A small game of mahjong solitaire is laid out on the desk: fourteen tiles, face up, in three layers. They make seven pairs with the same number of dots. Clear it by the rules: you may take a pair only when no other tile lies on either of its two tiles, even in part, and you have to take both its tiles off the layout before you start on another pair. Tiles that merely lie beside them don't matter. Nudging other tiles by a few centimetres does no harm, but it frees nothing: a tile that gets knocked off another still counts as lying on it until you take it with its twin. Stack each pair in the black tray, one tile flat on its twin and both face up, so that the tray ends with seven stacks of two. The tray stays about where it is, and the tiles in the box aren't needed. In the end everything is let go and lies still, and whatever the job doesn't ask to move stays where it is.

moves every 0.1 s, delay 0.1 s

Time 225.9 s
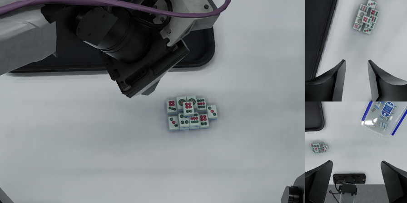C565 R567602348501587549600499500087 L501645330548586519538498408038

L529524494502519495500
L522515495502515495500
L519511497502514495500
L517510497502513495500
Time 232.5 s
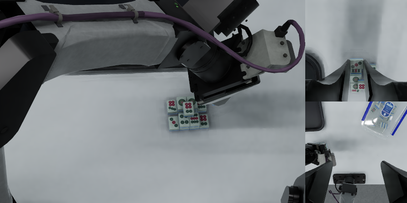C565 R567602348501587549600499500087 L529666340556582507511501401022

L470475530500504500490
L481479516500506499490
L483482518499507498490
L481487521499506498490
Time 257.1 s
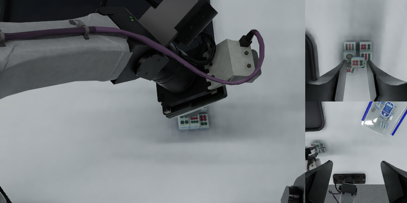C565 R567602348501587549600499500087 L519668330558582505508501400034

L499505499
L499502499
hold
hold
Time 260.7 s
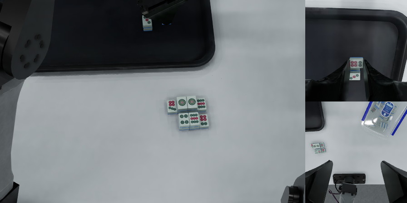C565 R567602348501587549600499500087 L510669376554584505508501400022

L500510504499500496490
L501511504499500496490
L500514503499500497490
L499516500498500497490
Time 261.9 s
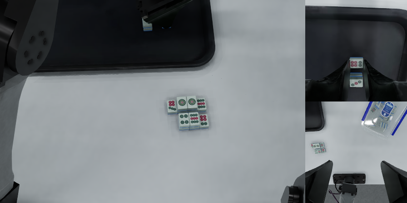C565 R567602348501587549600499500087 L510673377556582505508501400022

L500502499
hold
hold
hold
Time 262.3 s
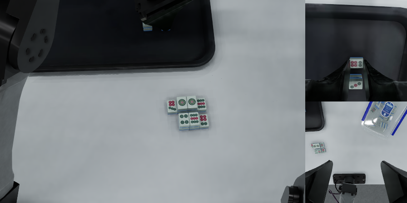C565 R567602348501587549600499500087 L510674377557582504508499400022

hold
L500499500501500500514
L500499500501500500513
L500499500501500500510
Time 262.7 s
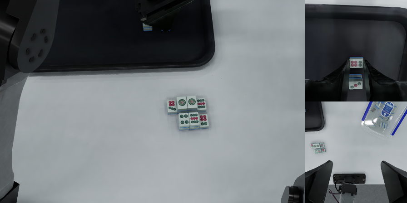C565 R567602348501587549600499500087 L510674377557582504508500400034

hold
hold
hold
L500493501
L500488501
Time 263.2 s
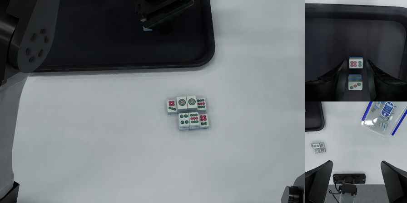C565 R567602348501587549600499500087 L510674377557582504508499400034

L500477501
L500467501
L505454488501500502500
L509445475501500503500
L511451461501500505500
L515461454501499505500
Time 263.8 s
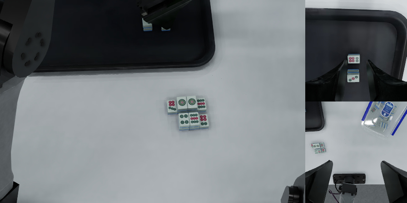C565 R567602348501587549600499500087 L512664373557582504506501400034

L512476450499498506500
L502490464497496506500
L502495468498495506500
L504495466499495506500
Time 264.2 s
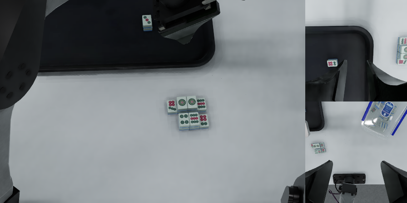C565 R567602348501587549600499500087 L517661360554584502503500400034

L507493459500495506500
L510488471502496503500
L511488474504495502500
L510492474504494502500
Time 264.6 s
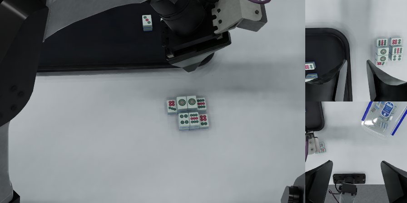C565 R567602348501587549600499500087 L520662348549587499503497400034

L511495467503495503500
L511492475503496501500
L512493477504495501500
L510495479504494501500
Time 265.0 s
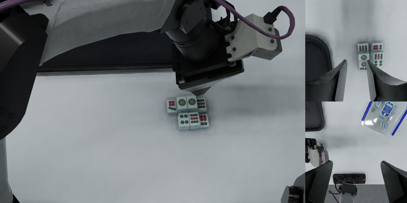C565 R567602348501587549600499500087 L523664337546589498503497400034

L509496478504494502500
L509493483504495501500
L508494489504495501500
L506495493504495501500
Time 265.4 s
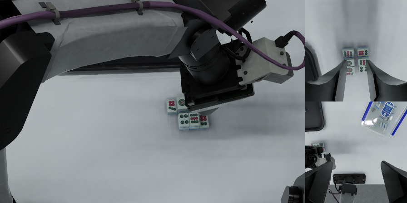C565 R567602348501587549600499500087 L526666330543591499503497400034

L506496492504495501500
L505498491504496501500
L504497494503496501500
L502498499503496500500
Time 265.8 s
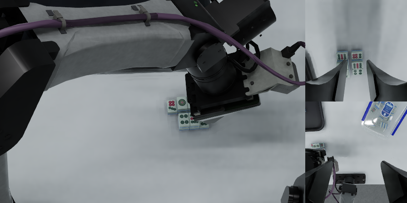C565 R567602348501587549600499500087 L527667326541591500504498400034

L502499502503496499500
L502502502503496499500
L502503502503497500500
L503503502503497500500
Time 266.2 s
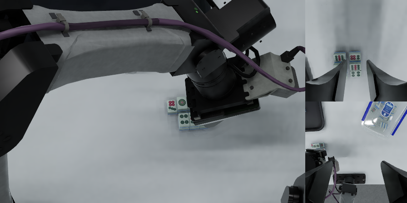C565 R567602348501587549600499500087 L527669326541591500505498400034

L503501502503497500500
L502501501503497500500
L501500501503497501500
L501500501502497501500
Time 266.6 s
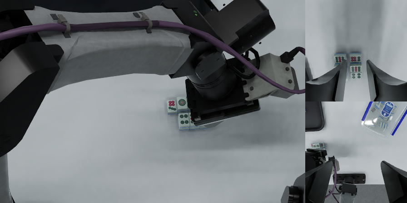C565 R567602348501587549600499500087 L527669326542591501505499400034

L501499502502497501500
L501498502502497500500
L501498501
L501498501
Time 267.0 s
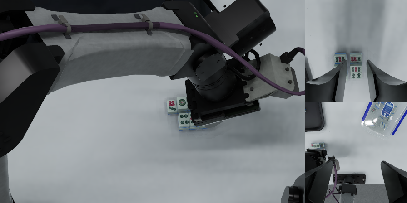C565 R567602348501587549600499500087 L528669327541591503507500400034

hold
hold
hold
L500501500500501500494
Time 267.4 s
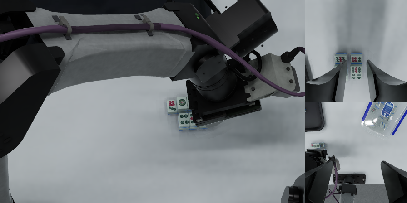C565 R567602348501587549600499500087 L528669327541591504508501400034

L501504499500501500494
L501507500500501500495
L501510500
L501512500
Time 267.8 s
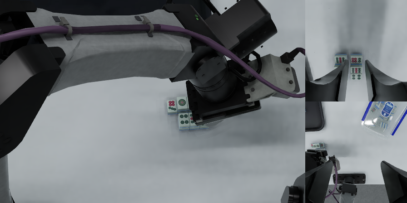C565 R567602348501587549600499500087 L528670327541591504508501400028

L500513500
L500515500
L500516500
L500515500
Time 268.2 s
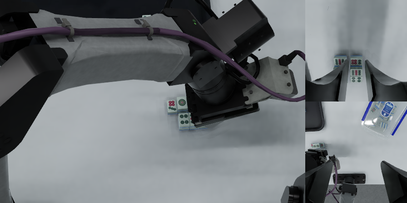C565 R567602348501587549600499500087 L528672327542590505508501400028

L500513500
L500510500
L500509500
L500509499
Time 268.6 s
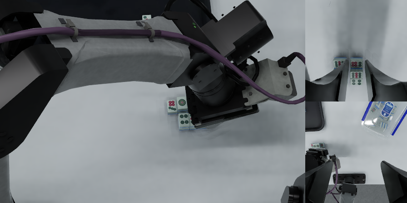C565 R567602348501587549600499500087 L528673327542590505508501400028

L499507499
L500504500
hold
hold
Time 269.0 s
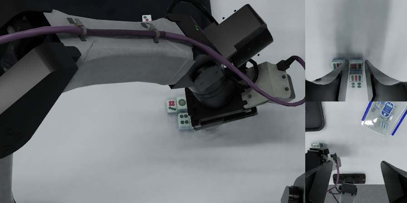C565 R567602348501587549600499500087 L528675327541591504508500400028

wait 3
L501499500500500500484
L501499500500500500484
L501499500500500500490
L501499500500500499491
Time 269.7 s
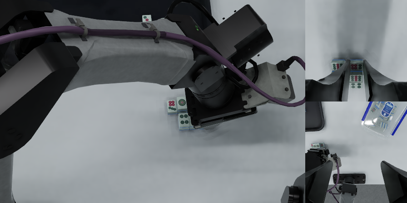C565 R567602348501587549600499500087 L528675327541591504508501400022

L501499500500500499491
hold
L502495500
L503490500
L506481500
L508471501
L501468512
L490470522
L482476526498500503490
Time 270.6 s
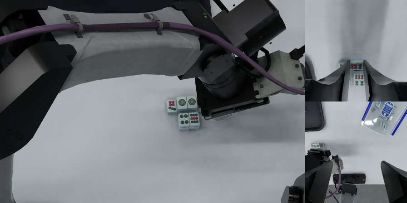C565 R567602348501587549600499500087 L532667330544590505507503400022

L476483533498500503490
L476489534497501503490
L476494533496502504490
L477497535496502503490
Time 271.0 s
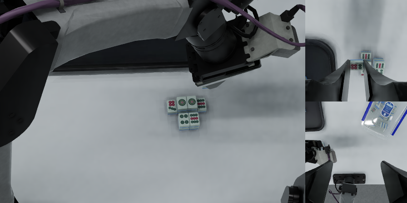C565 R567602348501587549600499500087 L526662345543590508509504401022

L477497535496502503490
L478497534496502502490
L479499534496502502490
L478501533496503502490
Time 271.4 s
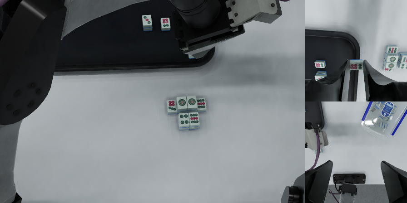C565 R567602348501587549600499500087 L521662359542590509510505401022

L478503533495503501490
L478505532495502501490
L480506528495502501490
L483506522495502501490
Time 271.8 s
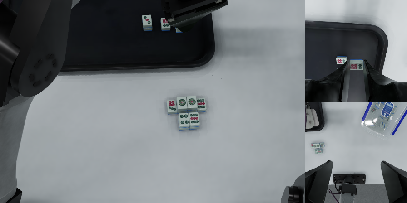C565 R567602348501587549600499500087 L516663371542590509510505401022

L488504510495503501490
L490506505495502501490
L490507503495502500490
L490509505495501500490
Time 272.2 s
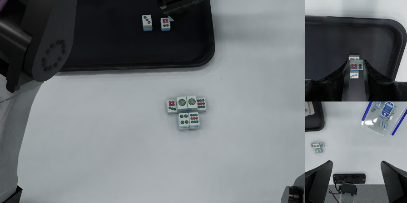C565 R567602348501587549600499500087 L515665376542591507507504400022

L489509506496500500490
L491506503496500500490
L494505499496500500490
L496505498497500499490
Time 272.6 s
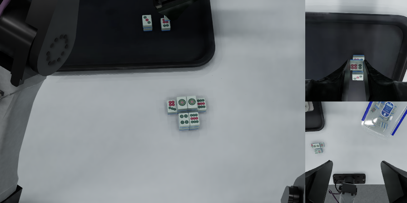C565 R567602348501587549600499500087 L513668378541591506507504400022

L496507498497500499490
L496509497496500499490
L495511497496499500490
L495511497496499500490
L495509497497499500490
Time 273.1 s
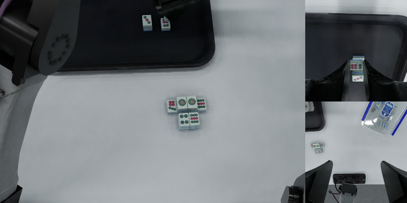C565 R567602348501587549600499500087 L513669378541591506507503400022

L495508497497499500490
L495507496497499500490
L495507496496499500490
L495507496496499500490
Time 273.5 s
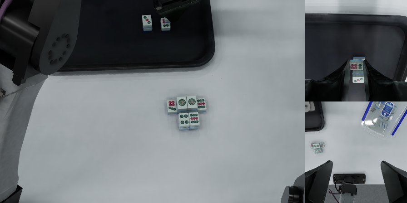C565 R567602348501587549600499500087 L513670378541591506507503400022

L495505497497499500490
L495505497497499500490
L497503497
L499501498
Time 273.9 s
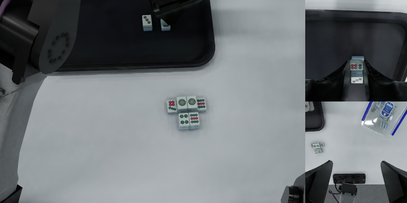C565 R567602348501587549600499500087 L512671378541591504508501400022

hold
hold
L500500499499500500514
L500500499499500500513
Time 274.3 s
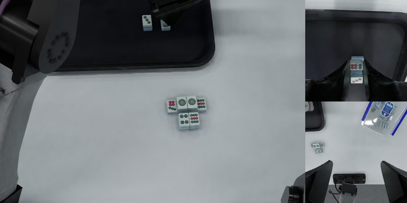C565 R567602348501587549600499500087 L512671378542591504508501400024

L500500499500500500510
hold
hold
hold
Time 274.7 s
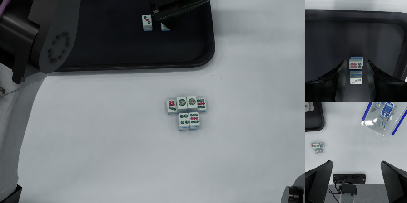C565 R567602348501587549600499500087 L512671377542591503507500400034

L500494500
L499489500
L500479500
L500468499
L505458484502498498500
L509453467502497495500
L509458455502496494500
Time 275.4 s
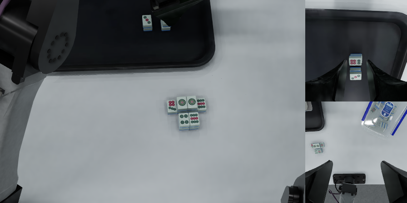C565 R567602348501587549600499500087 L511668374541591502509498400034

L516462451504496493500
L520470457505495491500
L521481462506494491500
L520486465506494491500
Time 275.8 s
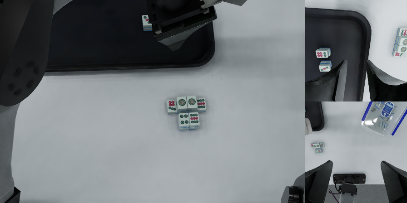C565 R567602348501587549600499500087 L513663356543590501511495401034

L520487468507494490500
L521487471508493490500
L520487475509492489500
L520487481509492490500
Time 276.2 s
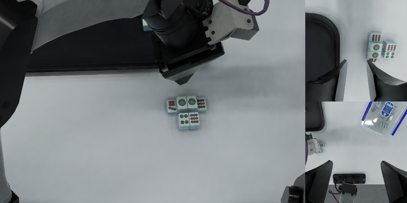C565 R567602348501587549600499500087 L516665341547588501514494401034

L517485493509493491500
L516486499509493491500
L514488500509494491500
L512489497509494491500
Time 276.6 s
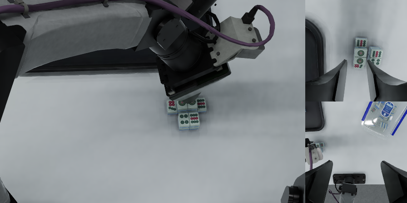C565 R567602348501587549600499500087 L518667336549587504518495402034

L513487498509495491500
L514483503509496492500
L514484508508496492500
L512487509508497493500
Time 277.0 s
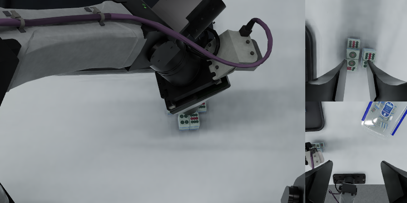C565 R567602348501587549600499500087 L519669333552585507520495402034

L510491508507497494500
L509493508507498495500
L509492508507498495500
L509491508507498495500
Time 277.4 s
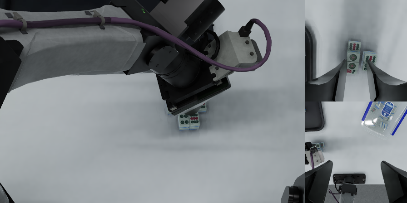C565 R567602348501587549600499500087 L519670333553585508521496402034

L508490507506498496500
L509489507506499496500
L509488507506499496500
L509488507506499496500
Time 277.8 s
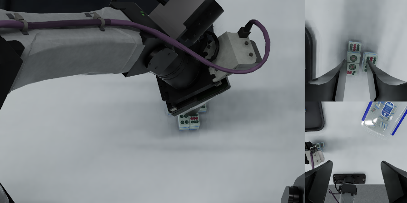C565 R567602348501587549600499500087 L519670333553584508521496402034

L508488507506499496500
L507489506506499497500
L505490505504499497500
L504491504503499498500
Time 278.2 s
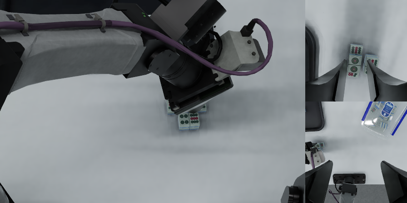C565 R567602348501587549600499500087 L521669334554583511521499402034

L502494503
L501497501
L501498500
L501498500
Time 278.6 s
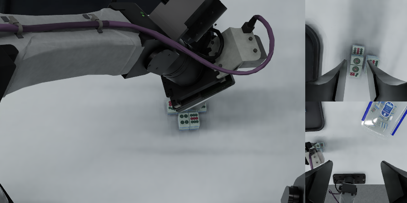C565 R567602348501587549600499500087 L521668335555582513522501403034

hold
L501502500500500500494
L501505501500500500494
L501507501500500500495
L500510500
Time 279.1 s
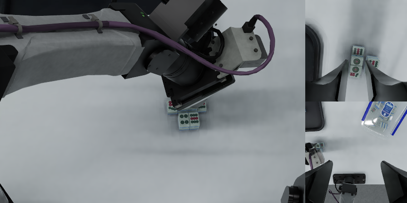C565 R567602348501587549600499500087 L522668335556582514522501403029

L499513499
L497517498
L497516498
L496515498
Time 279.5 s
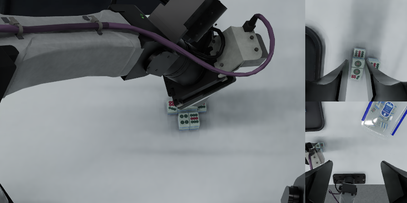C565 R567602348501587549600499500087 L522668336557581515522502403028

L496514498498500502500
L496515497498500503500
L495515497497500503500
L496514497497500503500
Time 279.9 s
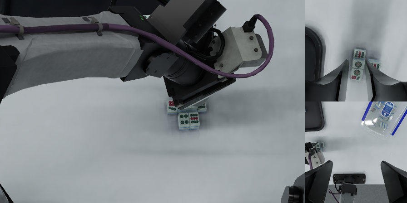C565 R567602348501587549600499500087 L523668336558580515522502403028

L496513497497500503500
L496512497498500503500
L497507498
L499502500
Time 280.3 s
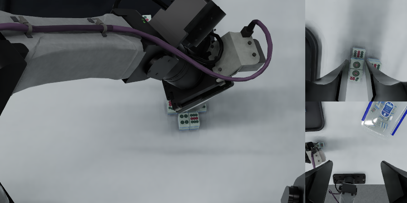C565 R567602348501587549600499500087 L521672335555582513522501403028

hold
hold
L501500501500500500485
L501499501500500499485
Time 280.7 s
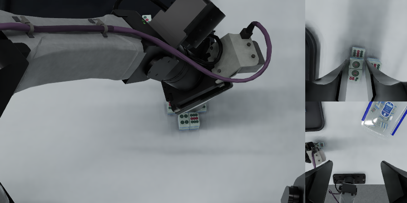C565 R567602348501587549600499500087 L521672335555582513522501403024

L501499501500500499489
L501499501500500500490
L500499500500500500490
L503495501
L505491501
L506482505
L507473508
L503473519499502500490
